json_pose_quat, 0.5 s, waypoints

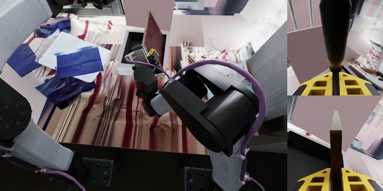R 438 19 130, 100 -5 -1, -4 -88 47, 8. L 519 130 312, 66 -69 -31, -68 -72 14, 3. Camera 54 -5 571, 41 7 -91, 8 -100 -4
{"right": {"position": [0.438, 0.019, 0.130], "rotation": [0.186, 0.692, 0.154, 0.680], "gripper": 0.008}, "left": {"position": [0.519, 0.130, 0.312], "rotation": [0.269, 0.766, -0.263, 0.522], "gripper": 0.003}}

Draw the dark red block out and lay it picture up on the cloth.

{"right": {"position": [0.438, 0.017, 0.128], "rotation": [0.197, 0.694, 0.159, 0.674], "gripper": 0.000}, "left": {"position": [0.525, 0.130, 0.322], "rotation": [0.262, 0.748, -0.275, 0.544], "gripper": 0.000}}
